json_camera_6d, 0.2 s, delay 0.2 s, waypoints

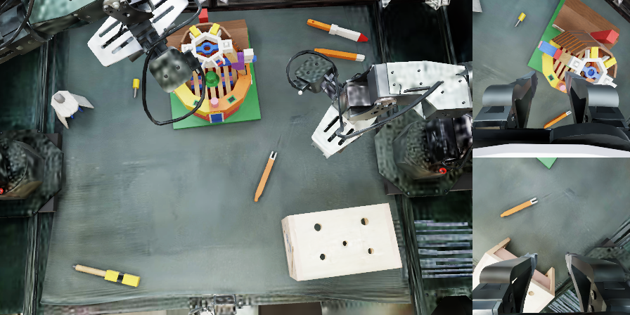R 183 -41 702, -4 22 98, 70 -69 18, 36. L -142 -195 640, 1 2 100, 80 -60 0, 32. Camera 901, 0 -23 -97
{"right": {"position": [0.183, -0.041, 0.702], "rotation": [-0.710, -0.692, 0.130, 0.703, -0.688, 0.180], "gripper": 0.036}, "left": {"position": [-0.142, -0.195, 0.640], "rotation": [-0.604, -0.797, 0.020, 0.797, -0.604, 0.005], "gripper": 0.032}}

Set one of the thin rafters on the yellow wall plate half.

{"right": {"position": [0.158, -0.028, 0.726], "rotation": [-0.537, -0.824, 0.183, 0.844, -0.520, 0.132], "gripper": 0.036}, "left": {"position": [-0.186, -0.153, 0.624], "rotation": [-0.704, -0.709, 0.041, 0.710, -0.704, 0.030], "gripper": 0.034}}
